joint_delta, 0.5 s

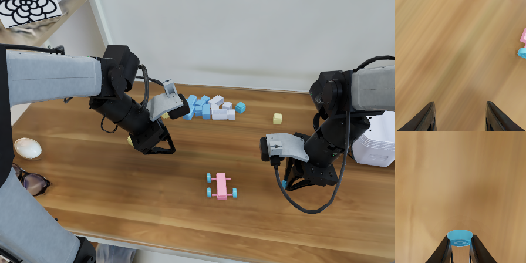R joints 10 93 54 -51 -22 -86, 246 -125 37, -7 37 -93, 99 10 -3, 17. L joints -4 89 53 -39 25 51, 306 139 69, 22 -44 -87, -86 -51 4, 42. Camera -108 -13 554, 67 13 -73, 13 -99 -6

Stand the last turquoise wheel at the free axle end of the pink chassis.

R492587489620234496495 L526649717338316388501
